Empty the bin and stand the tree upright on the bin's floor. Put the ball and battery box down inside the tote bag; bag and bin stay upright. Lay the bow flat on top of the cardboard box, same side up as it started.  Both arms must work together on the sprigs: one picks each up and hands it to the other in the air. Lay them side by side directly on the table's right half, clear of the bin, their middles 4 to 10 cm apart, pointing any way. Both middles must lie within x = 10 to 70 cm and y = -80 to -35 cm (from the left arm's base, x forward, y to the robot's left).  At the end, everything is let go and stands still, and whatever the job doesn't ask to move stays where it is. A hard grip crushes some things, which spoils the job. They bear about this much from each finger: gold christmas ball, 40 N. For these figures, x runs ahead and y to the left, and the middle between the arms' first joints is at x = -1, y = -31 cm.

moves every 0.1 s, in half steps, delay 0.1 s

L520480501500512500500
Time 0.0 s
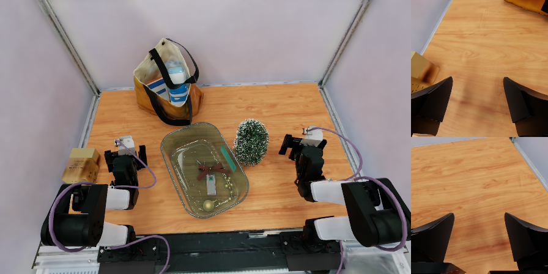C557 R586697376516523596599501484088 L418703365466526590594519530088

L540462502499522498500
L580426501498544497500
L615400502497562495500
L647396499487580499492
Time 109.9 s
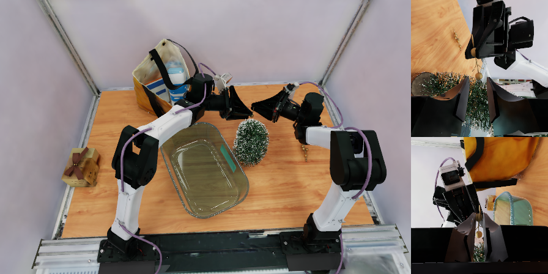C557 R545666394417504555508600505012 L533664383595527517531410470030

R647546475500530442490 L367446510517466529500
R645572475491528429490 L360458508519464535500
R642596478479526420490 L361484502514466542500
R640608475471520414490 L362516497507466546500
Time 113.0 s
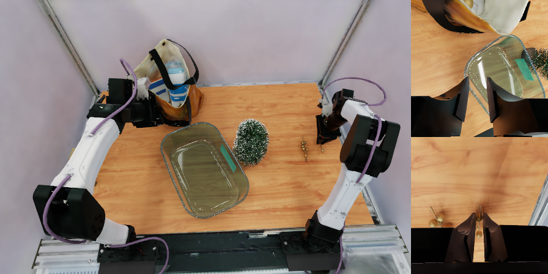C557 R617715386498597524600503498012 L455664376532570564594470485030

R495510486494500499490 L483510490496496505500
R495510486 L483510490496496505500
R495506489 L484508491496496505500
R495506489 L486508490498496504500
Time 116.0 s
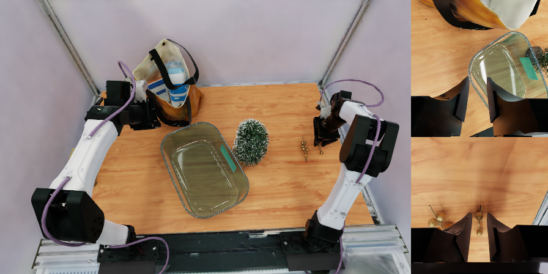C557 R616716385498598522600503499027 L453665375530571564595472487030

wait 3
R504480502
R502458503
R498418501504498502500
R495380503509496503500
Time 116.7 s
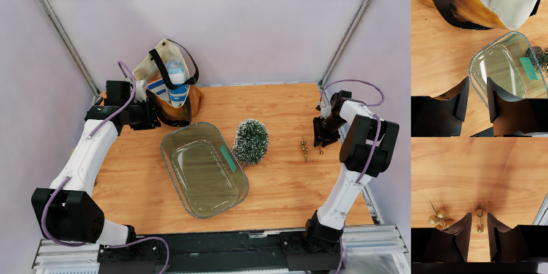C557 R615714383497598519600503499027 L453665375530571564595472487030

R471350486528482513500
R445328469542468522500
R421326447555454531500
R406340436557448534500
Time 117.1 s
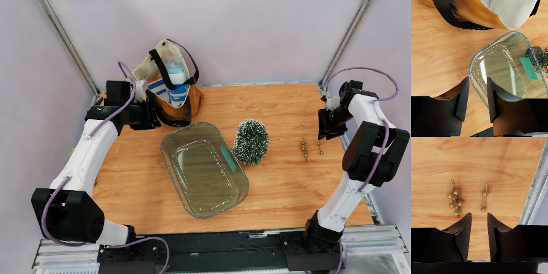C557 R612696381492595529600507505027 L453665375530571564595472487030

R394364432558442533500
R385376433560438532500
R379382435564436527536
R376380434567436524536
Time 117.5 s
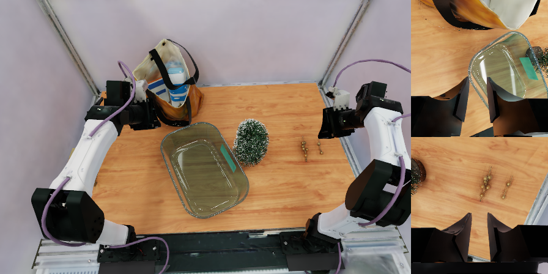C557 R599675369472582549594514531032 L453665375530571564595472487030

R371380435569436521540
R367380433573434518527
R363386433572432514521
R359388431571428512509
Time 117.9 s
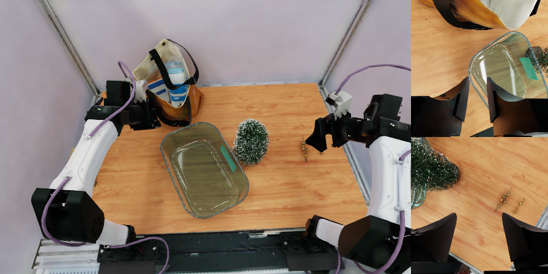C557 R581656355450558564580503560087 L453665375530571564595472487030

R359394438572424509500
R363396443572424509500
R365406451569422506500
R369408456569422506500
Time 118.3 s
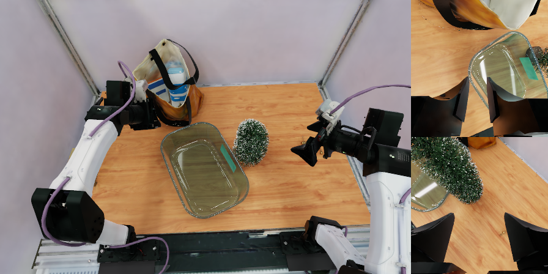C557 R563644345430540560559485579087 L453665375530571564595472487030

R383414466565430504500
R396424474561438505500
R417434484551450504500
R433444490545460506500
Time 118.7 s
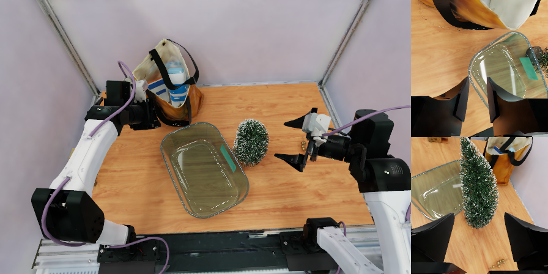C557 R544633337411524539528461588087 L453665375530571564595472487030

R452454496537472504500
R464464500529478504500
R475472502521484503500
R485480506517490503500
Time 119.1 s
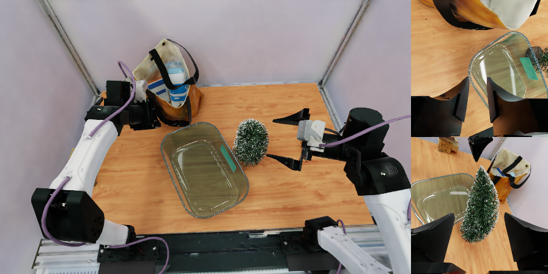C557 R539629335407519532520452585087 L453665375530571564595472487030

R489484505511492502500
R491486504511492502500
R491486504509492503500
R491486504509492503500
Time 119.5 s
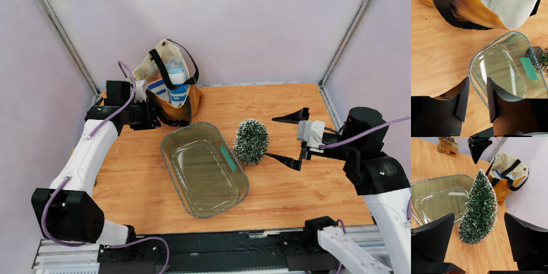C557 R538629336407518532519450584087 L453665375530571564595472487030

R491488504508492502500
R492488503508492502500
R492490503507492503500
R491488501507492503500
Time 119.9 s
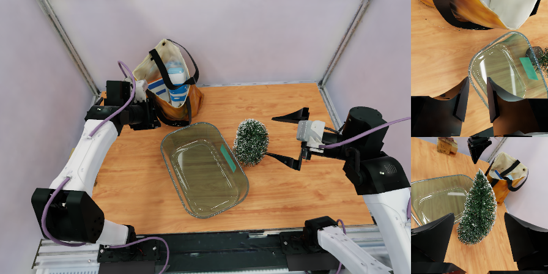C557 R538629336407518532519449584087 L453665375530571564595472487030

R491488501507492503500
R491488501507492503500
R491488501507494503500
R491488501507494503500
R491488501507494503500
R492488503507494503500
R492490503507494503500
R494490502507494503500
R494492502506494501500
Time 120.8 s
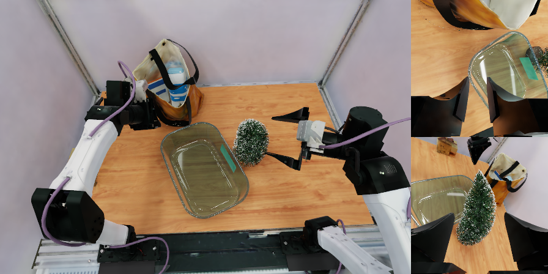C557 R538628336407517532519448583087 L453665375530571564595472487030

R493492500504494502500
R493494500504494502500
R493494500504494502500
R493494500504494502500
R493494500504494502500
R493494500504494502500
R493494500504494502500
R493494500504494502500
R493494500503494501500
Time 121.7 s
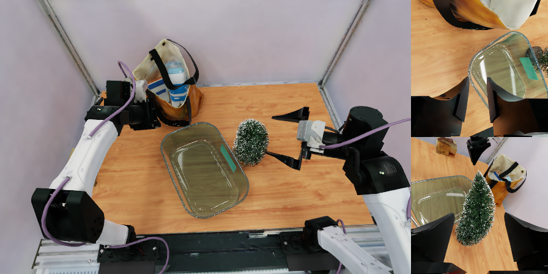C557 R538628336407517531519447583087 L453665375530571564595472487030

R494496499503494501500
R496498501
R497496499
R499494498
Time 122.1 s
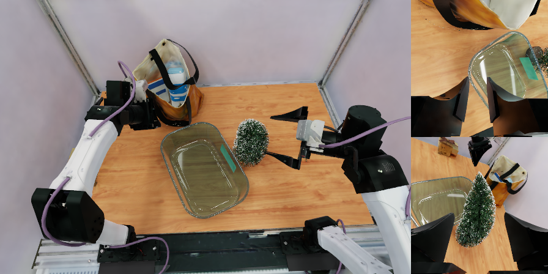C557 R537628336406517530517448584087 L453665375530571564595472487030

R499494498
R499494498
R500494500
R500494500
R500494500
R500494500
R486510519500502500500
R471526536498506501500
R455544552498508501500
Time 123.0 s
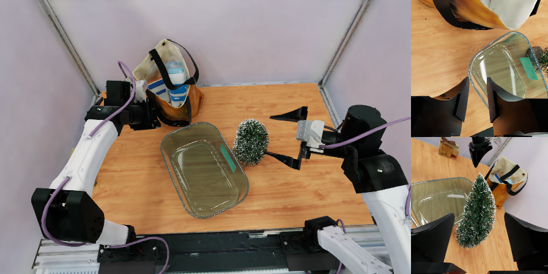C557 R536628336405516528516447583087 L453665375530571564595472487030

R451556562496512501500
R468534556498514501500
R473520552504514502500
R478512546505514504500
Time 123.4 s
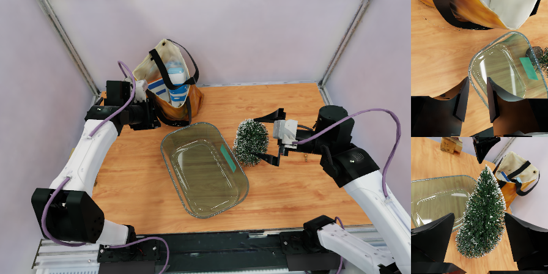C557 R528639344406520528515450586087 L453665375530571564595472487030

R474512540506510506500
R481514532502510503500
R487510531502510503500
R489504527502508503500
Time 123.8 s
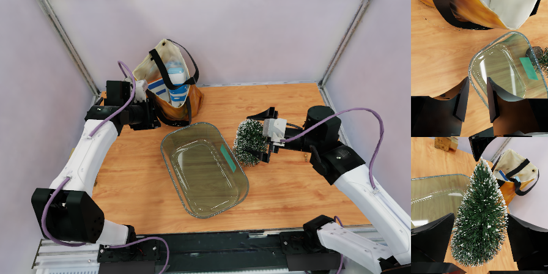C557 R525642347406519529516449584087 L453665375530571564595472487030

R487504523501508504500
R489510522499506503500
R489510519498506504500
R492508517499506503500
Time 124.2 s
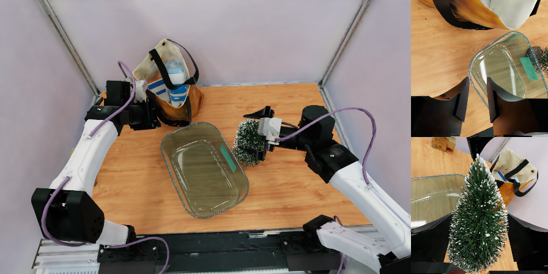C557 R523643350406518529516448584087 L453665375530571564595472487030

R495504513499506503500
R497500509499506503500
R499496503
R501496497501502502500
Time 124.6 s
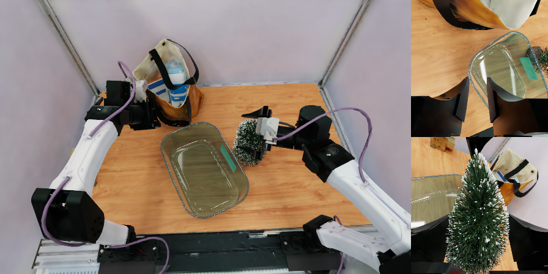C557 R521644351406517529516447583087 L453665375530571564595472487030

R501498497
hold
hold
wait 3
R503494501
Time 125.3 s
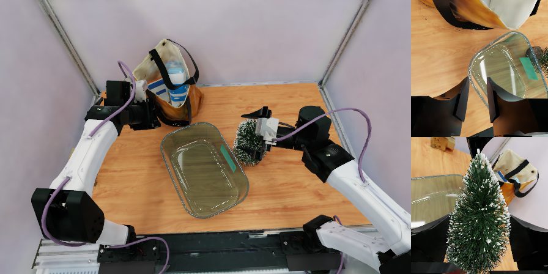C557 R521644350406518529516447583087 L453665375530571564595472487030

R503494501
R501496502
hold
hold
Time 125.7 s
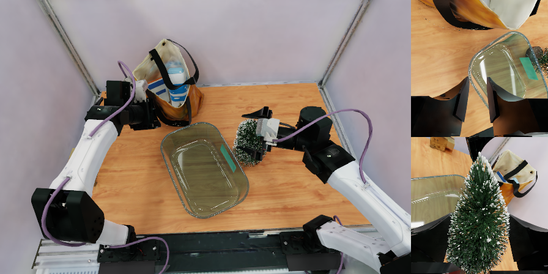C557 R522644350406517530517447583087 L453665375530571564595472487030

hold
R500498500498502501460
R500498500498502501460
R500500500498502501460
R501504497496500501460
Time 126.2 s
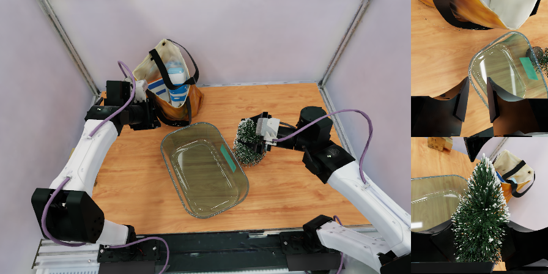C557 R522643351406516531518446582056 L453665375530571564595472487030

R501504497496500501460
R501504497496500501460
hold
hold
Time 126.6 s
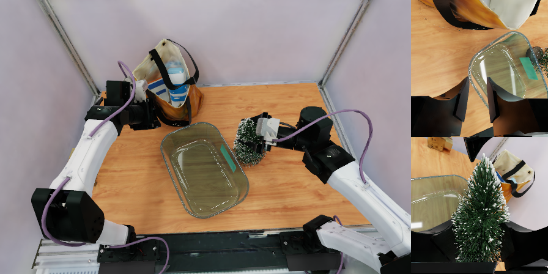C557 R522643351406516531518446582055 L453665375530571564595472487030

R499504498
hold
hold
R501504497
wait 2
R501504497
R499504498
R501504497
R501504497
R501504497
R501504497
R501494494500498500490
R504484492502500503490
R505452489505500504490
R505420487508498504490
R503382491509498503490
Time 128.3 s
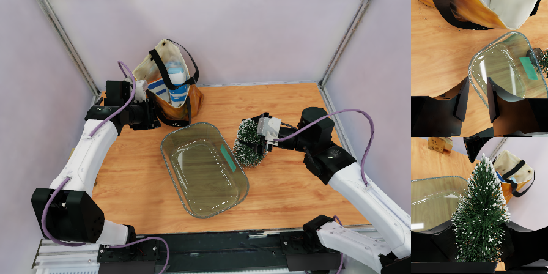C557 R522642349406517531519449584055 L453665375530571564595472487030

R502346496514498503490
R499322503519498504490
R499318503521498503490
R479336495517498500490
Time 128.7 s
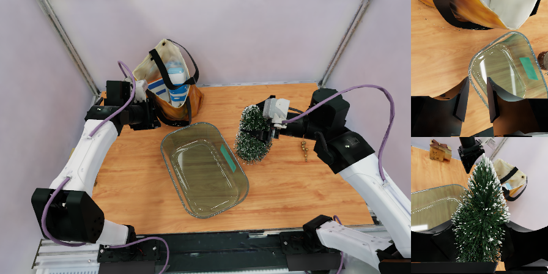C557 R522620349406515531520449584055 L453665375530571564595472487030

R461354485514498500490
R420406472512498499490
R393450464510502500490
R380484465508506502490
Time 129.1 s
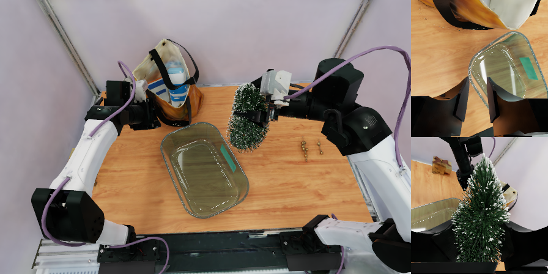C557 R513605344405515526515448584055 L453665375530571564595472487030

R375488476509512503490
R378474491513518508490
R376456495520520515490
R387458497525520522490
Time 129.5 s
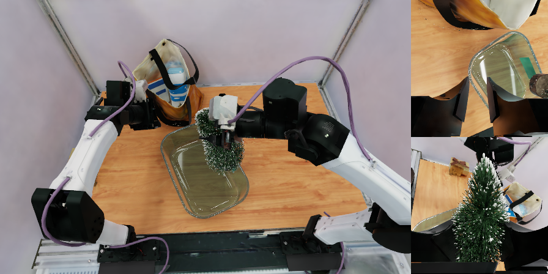C557 R491615333406526521507454588055 L453665375530571564595472487030

R398468499525518526490
R435498510523518528490
R460534522522516526490
R480556528520514523490
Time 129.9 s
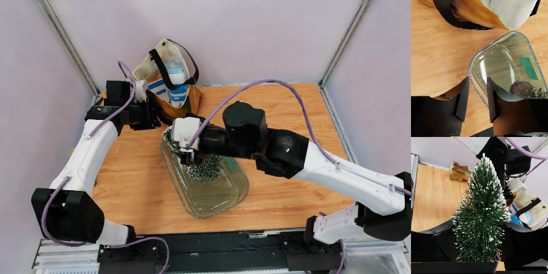C557 R475626329407525525510452587055 L453665375530571564595472487030

R495546525521510524490
R500490517524506532490
R500458514525504536490
R498474518520504525490
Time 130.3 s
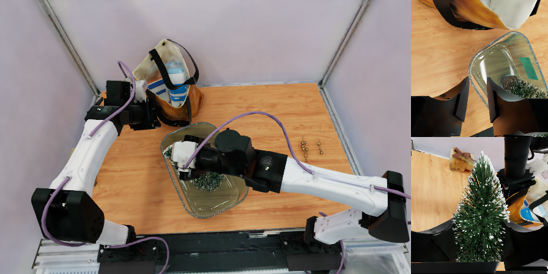C557 R476642329407523528514451586054 L453665375530571564595472487030

R493490519517504518490
R491498518514504510490
R491508518511504502490
R491512518511504498490
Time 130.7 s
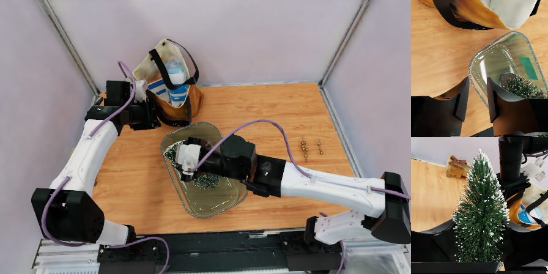C557 R475642330406516529517450585054 L453665375530571564595472487030

R491518518508504494490
R491520518508504494490
R491520518507504493490
R492520517509504492490
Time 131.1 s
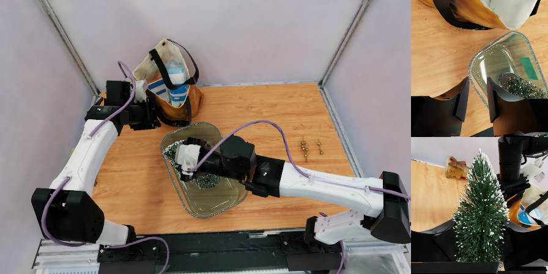C557 R474642330405515529517450585053 L453665375530571564595472487030

R494520516509504492490
R495520518509504492490
R495520518507504493490
R495520518507504493490
R495520518507504493490
R495520518509504492490
R497520517509504492490
R497520517509504492490
R497520517507504493490
R497520517507504493490
R497520517507504493490
R497520517509504492490
R503520512508504494490
R509518506509504496490
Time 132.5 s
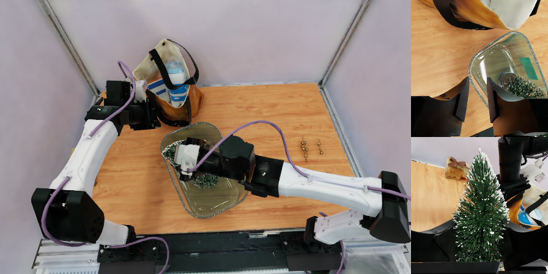C557 R474642330405515529518449584053 L453665375530571564595472487030

R517518500511504498490
R523516499511504498490
R526516499511504498490
R521514503509506496490
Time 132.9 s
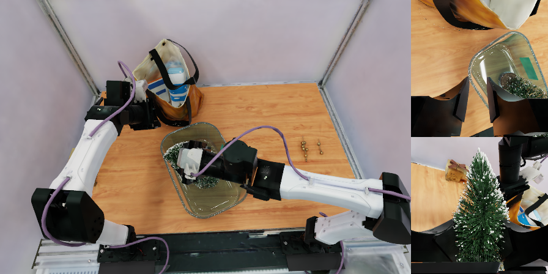C557 R475642329405511528519448583053 L453665375530571564595472487030

R521514503509506496490
R521514503507506496490
R523512501508506497490
R519512504507506496490
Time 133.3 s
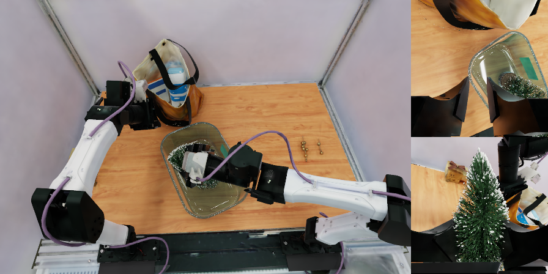C557 R477642327404508528520447583052 L453665375530571564595472487030

R516512506506506494490
R511512509504506492490
R510512508504506492490
R510512508504506492490
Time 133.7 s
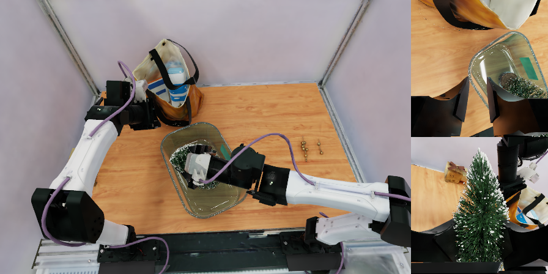C557 R478642327404507529521447582052 L453665375530571564595472487030

R511512509504506492490
R511512509504504492490
R510512508504504492490
R511512509504504492490
R510512508504504492490
R510512508504504492490
R510512508504504492490
R510512508504504492490
R503506505502502496514
R498500501500500500500
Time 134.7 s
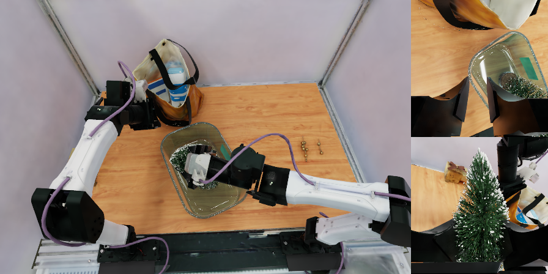C557 R478642327405507529521447582052 L453665375530571564595472487030

R499500503500500500511
hold
R498496501
R499496503
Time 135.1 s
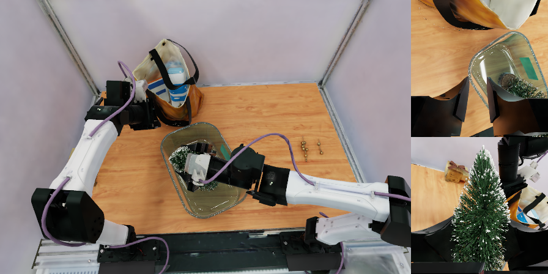C557 R478643327405508529520447582064 L453665375530571564595472487030

R499496503
R499496503
R499496503503500501524
R499496503503500501524
R498496501503500501518
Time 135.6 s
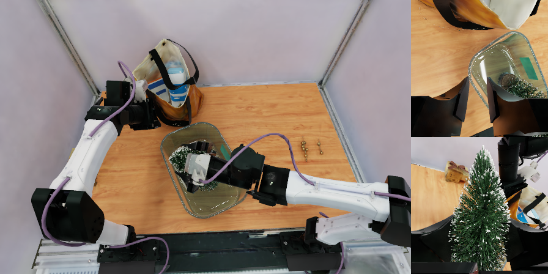C557 R478643327405508529520447582087 L453665375530571564595472487030

R499496503
R499496503
R499496503
hold
R503472486501498504500
R507450471500498507500
R524418450500498510500
R540384434499498513500
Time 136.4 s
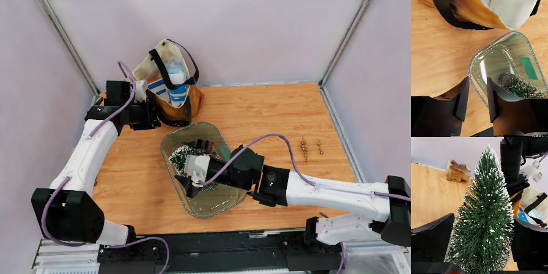C557 R478643325404510528519448583087 L453665375530571564595472487030

R557358430500500514500
R564360435500504514500
R561392444497506507500
R553426454497506499500
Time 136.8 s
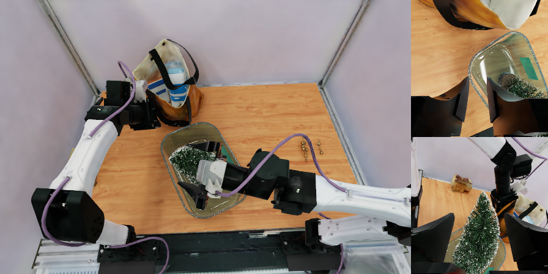C557 R484625313403502524520448583087 L453665375530571564595472487030

R544452468497508495500
R538460477497508495500
R532464486497508499500
R529462493498506501500
